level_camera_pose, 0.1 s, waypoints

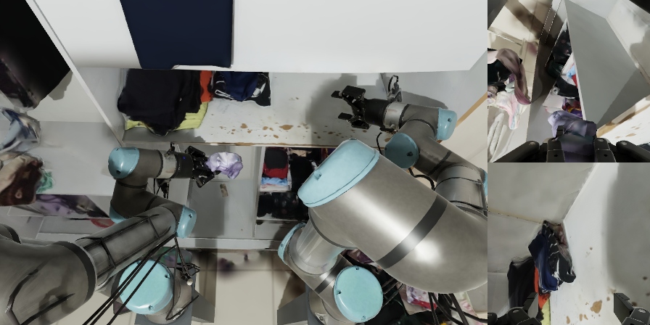R 299 694 625, -63 46 62, 45 87 -20, 87. L -89 793 451, 66 67 34, -39 -8 92, 30. Camera 842, 0 86 51, 100 0 0
R575673406437546562545587480087 L478698363566567534461492592030

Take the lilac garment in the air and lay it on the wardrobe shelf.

R575673406437547562545587480087 L471703365567566534461493592000
